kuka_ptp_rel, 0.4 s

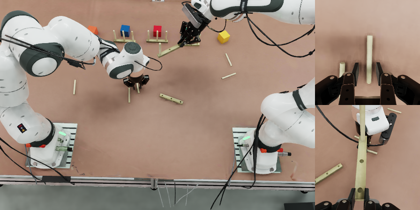R joints -41 31 78 -120 9 130 -92, 427 -119 243, -30 54 -79, 87 49 0, 17. L joints -47 22 -6 -133 5 155 -70, 302 105 17, 0 0 -100, 20 -98 0, 34. Camera -315 0 1169, 40 -1 -91, 2 -100 2

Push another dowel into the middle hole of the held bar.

R: GRIP(0.2)
L: PTP_REL {A1 -0.12, A2 0.13, A3 0.10, A4 0.18, A5 -0.05, A6 -0.05, A7 0.03}
L: GRIP(34.8)
